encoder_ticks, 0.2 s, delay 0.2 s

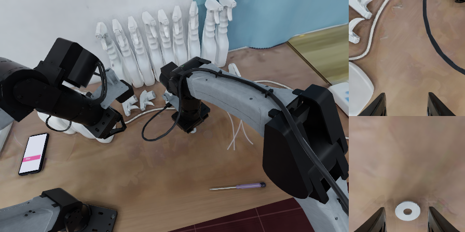R joints 48 140 121 -71 0 -3, 318 41 21, 0 0 -100, 77 -63 1, 40. L joints -17 67 60 -64 5 12, 231 225 160, 28 -17 -94, -50 -86 1, 40. Camera 42 -1 552, 50 17 -85, 18 -98 -9
2596,3639,3422,1243,2051,2018,40,1857,2814,2726,1323,2101,2189,40

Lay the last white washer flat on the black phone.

2596,3641,3401,1255,2051,2023,40,1857,2814,2726,1323,2101,2189,39
